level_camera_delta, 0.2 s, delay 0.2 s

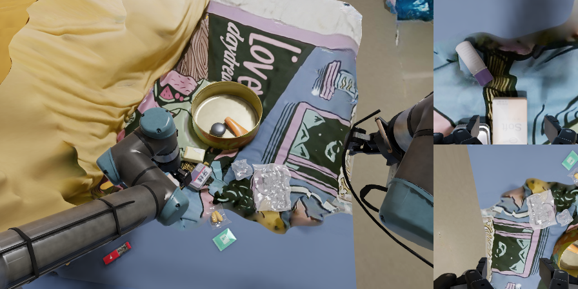R 306 526 282, 9 95 31, -95 -1 31, 68. L -140 866 387, -2 100 2, -82 -3 58, 82. Camera 914, 0 86 50, 100 0 0

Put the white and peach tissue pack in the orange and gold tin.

R500500500500500500501 L500515500500500500501
